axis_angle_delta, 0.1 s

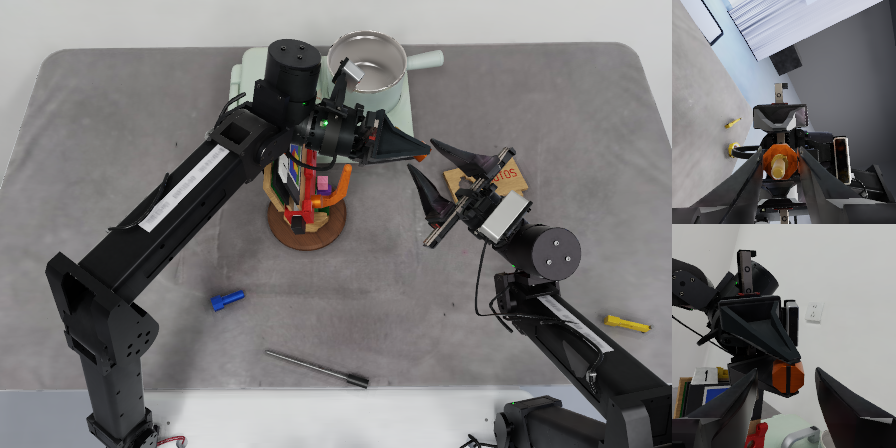R 332 -136 328, 57 75 34, 72 -66 24, 42. L 339 -122 336, -15 -97 -18, -40 -10 91, 22. Camera -12 -12 873, 42 -1 -91, -1 -100 0

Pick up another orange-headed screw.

right position: 0.2 -0.1 0.5; rotation: 0.28 -0.82 -0.50 1.8; gripper: 4.2
left gripper: 0.0
